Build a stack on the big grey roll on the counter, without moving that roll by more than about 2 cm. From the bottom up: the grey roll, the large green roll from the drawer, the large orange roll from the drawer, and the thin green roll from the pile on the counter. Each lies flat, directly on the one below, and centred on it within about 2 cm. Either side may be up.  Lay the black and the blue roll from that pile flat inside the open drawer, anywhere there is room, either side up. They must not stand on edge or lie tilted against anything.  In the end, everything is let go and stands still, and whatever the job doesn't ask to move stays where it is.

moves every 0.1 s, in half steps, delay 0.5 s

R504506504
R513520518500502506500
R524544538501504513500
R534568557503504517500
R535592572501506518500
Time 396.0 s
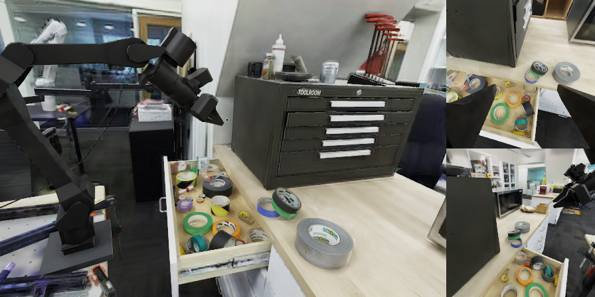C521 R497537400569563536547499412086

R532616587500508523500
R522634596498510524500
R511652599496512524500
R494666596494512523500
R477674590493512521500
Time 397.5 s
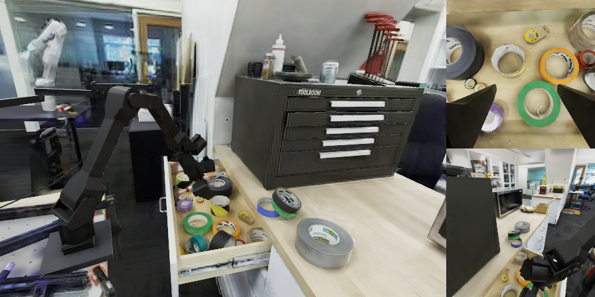C521 R488628443545589512524501403086

hold
hold
hold
hold
R499510501500500500460
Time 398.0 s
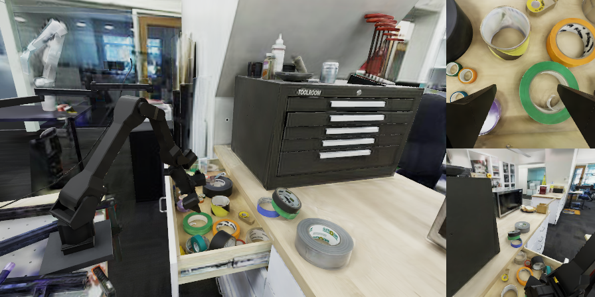C521 R482638443545589509522499402086

R499520501501498499460
R500524500500496497471
R500520500500496497493
R500518500500496497508
R500516500
R499516501500496497500
R497514500
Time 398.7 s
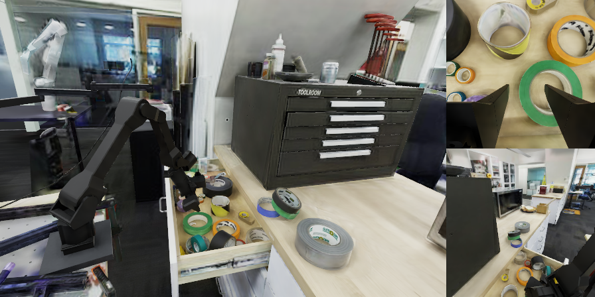C521 R482641444546588510523499403034

R500510500
R500510500
R501510501
R501510501
R501508501
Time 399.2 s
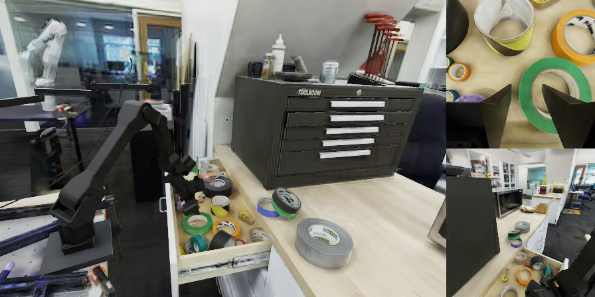C521 R482645444547587512526499403042

R501508501
R501508501
R501510501
R501510501
R501510501
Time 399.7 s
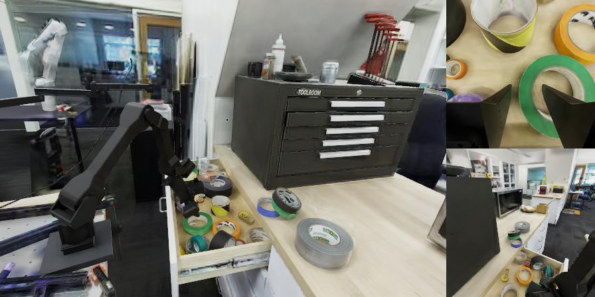C521 R482648443547587511526498404042

R500508500
R500508500
R501506501
R501504501500500500460
R501500501500500500460
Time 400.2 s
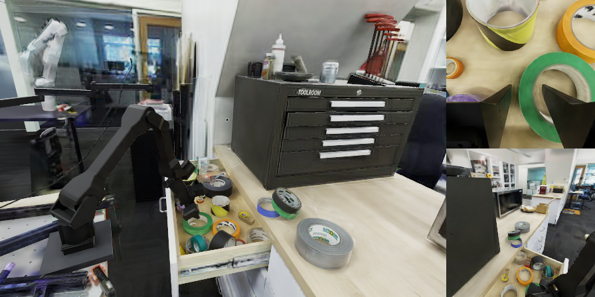C521 R482650443547587512526498404042

R500500500500500500472
R500500500500500500479
R500500500500500500480
R500500500500500500480
hold
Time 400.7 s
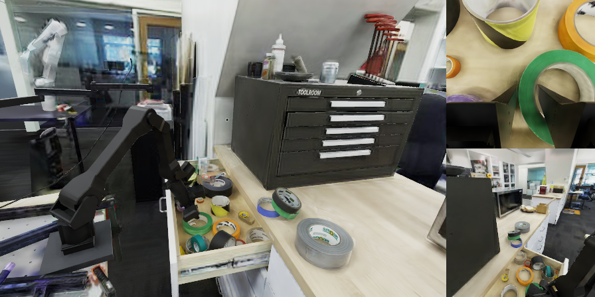C521 R482651443547587512526498404021

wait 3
R500488500
R500476500
R501470499
R501476499
R500476500
R499474499
R499470499
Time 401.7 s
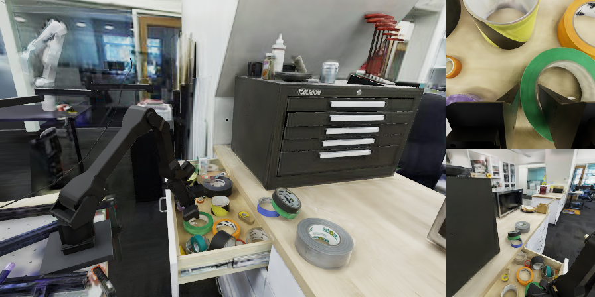C521 R482649443547587511526498404021

R499470499
R500480500
R500492500
hold
hold
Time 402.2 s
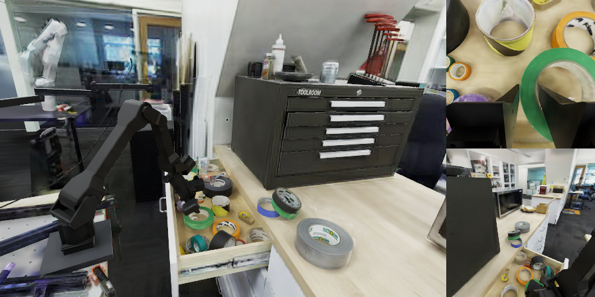C521 R482643443547587511526498403021

hold
R510492499
R535470499
R572438493501502501490
R602408481
R622380461503504500490
R629360440
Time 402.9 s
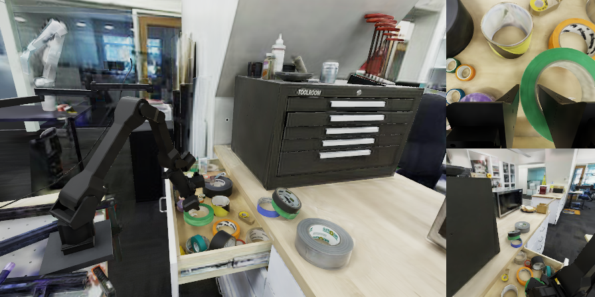C521 R482640443547587511526499403021

R625346419501504499490
R608344402503502497490
R584350395501502496490
R562370400501502496490
R539398420
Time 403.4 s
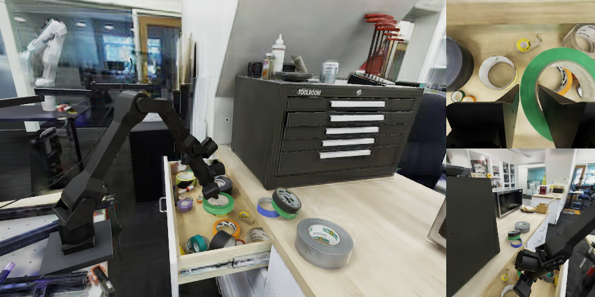C521 R507617437546588512524501403021

R520438449
R506476480
hold
hold
hold
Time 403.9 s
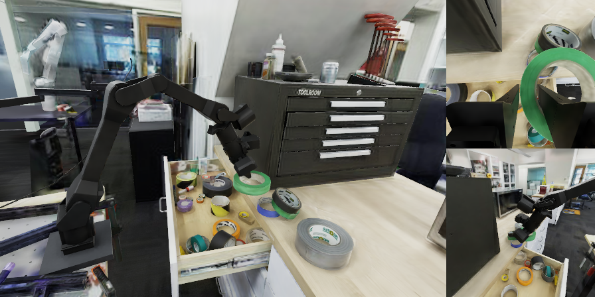C521 R528582413549586512521502402021

hold
R513502493500500497490
R548506478
R592512454500502494490
R626518429499502493490
R639528405497502491490
R635534389499502490490
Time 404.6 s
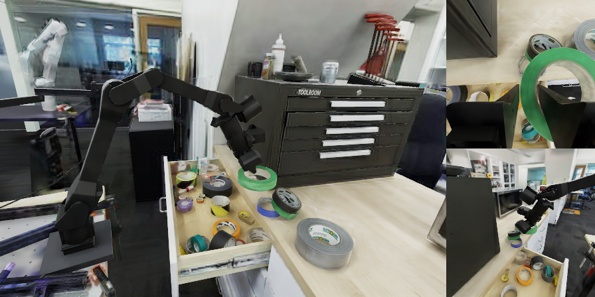C521 R529580411549586513522503402021

R615536383499502490490
R588532399497502491490
R554522433497502494490
R521508476
R506498497
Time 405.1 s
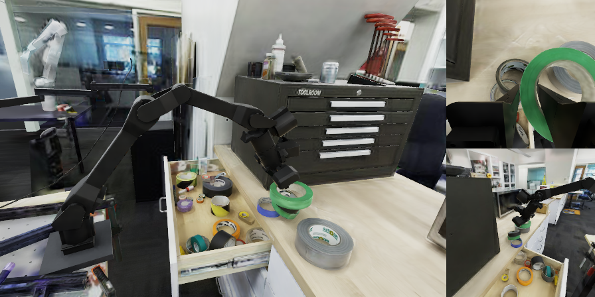C521 R558587392553584511520501402021

hold
hold
hold
hold
R501506501
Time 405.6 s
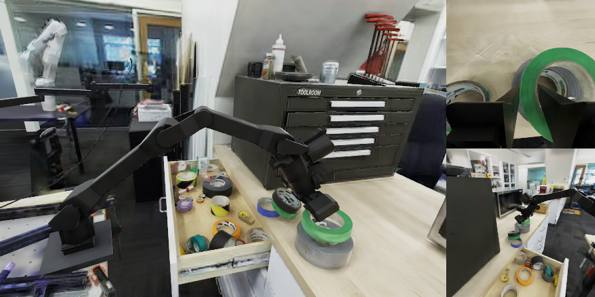C521 R570592378556582510519499402021

R504510501
R504514501
R504512501500500503490
R504508501
R504506501
R504508501
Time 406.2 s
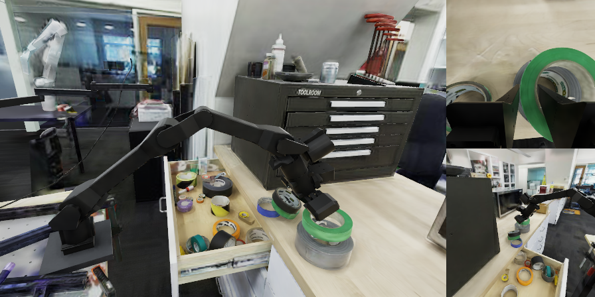C521 R571593378557582510519499402021

R503508503
R501506501
R500508503500500503490
R500508500
R500508500
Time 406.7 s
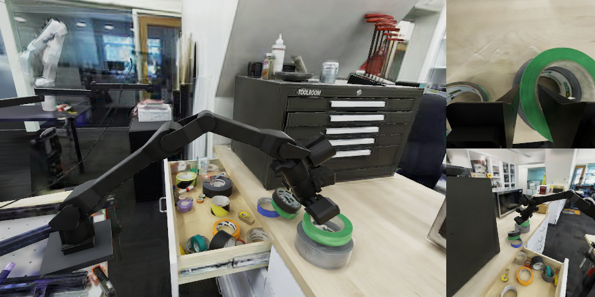C521 R571596378556583510519499402021

R500508500
R500508500
R500510500500500503490
R500506500
hold
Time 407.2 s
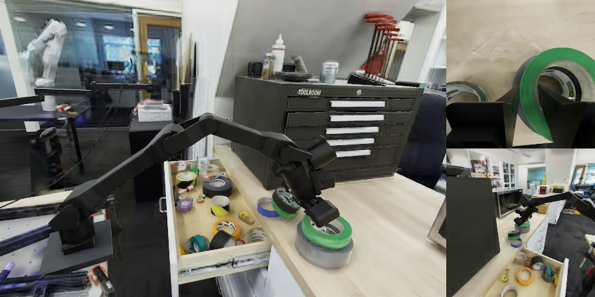C521 R572598378555583510519499402021

hold
hold
hold
hold
hold
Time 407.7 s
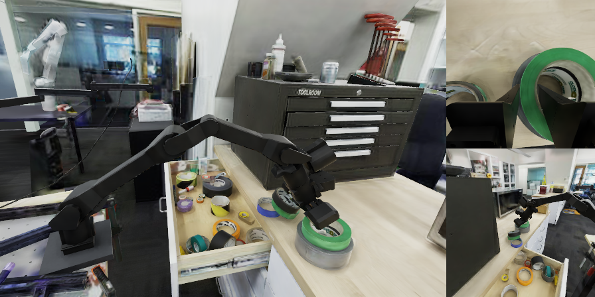C521 R572599378554584510519499402021

hold
R500502500500500500519
R501500501500500500519
R500502500500500500518
hold
R501496499
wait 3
R499488501
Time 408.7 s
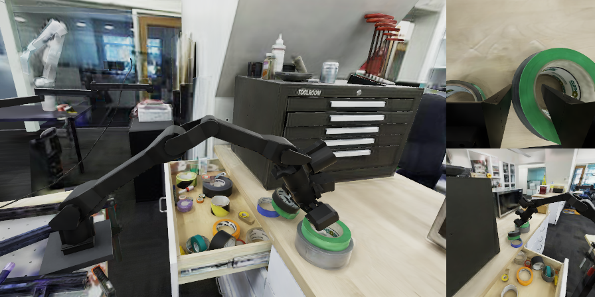C521 R571600378554584510519499402039

R499476501500500497500
R500468500500500494500
R493470499
R487474496
R484474496500500497500
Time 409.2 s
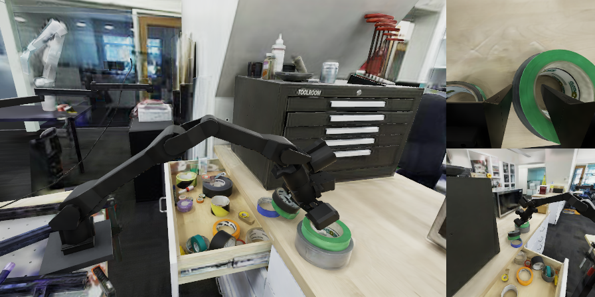C521 R572599378554584510519500402039

R487480498
R496490499
hold
hold
hold
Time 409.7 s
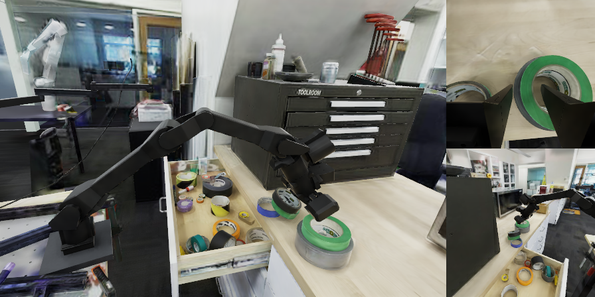C521 R570592378556582510519499402039

R491496511
R467492541501502504500
R433486574503504506500
R402480597504506507500
R380482601503506509500
R371484591501506507500
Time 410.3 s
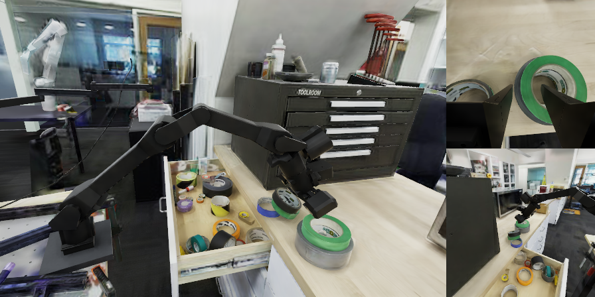C521 R569591378556582510519499402039

R374490571500504506500
R396496549500504503500
R435496525
R473498507
R496498499
